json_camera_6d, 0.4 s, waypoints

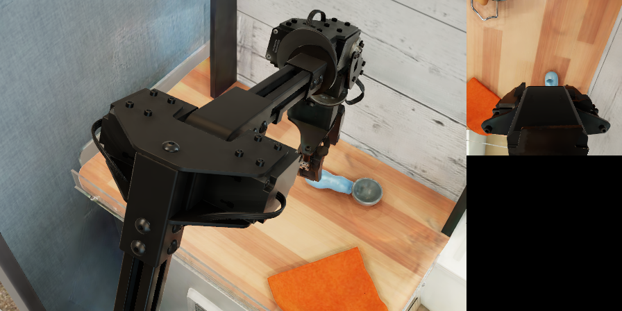R 92 -4 684, -1 62 79, 43 -71 56, 49. Camera 614, 0 -60 -80
{"arm": {"position": [0.092, -0.004, 0.684], "rotation": [-0.903, -0.344, 0.258, 0.430, -0.708, 0.560], "gripper": 0.049}}

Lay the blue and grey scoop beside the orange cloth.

{"arm": {"position": [0.091, -0.007, 0.682], "rotation": [-0.903, -0.341, 0.262, 0.430, -0.713, 0.553], "gripper": 0.050}}
